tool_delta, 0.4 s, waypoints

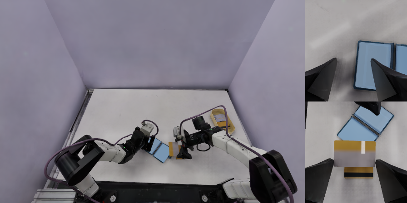R 128 770 344, -80 60 0, 0 0 100, 85. L -45 830 426, 42 53 74, 86 3 -51, 73. Camera 857, -1 75 66, 100 1 0

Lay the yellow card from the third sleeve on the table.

R512503498501503497497 L521534494490506500510
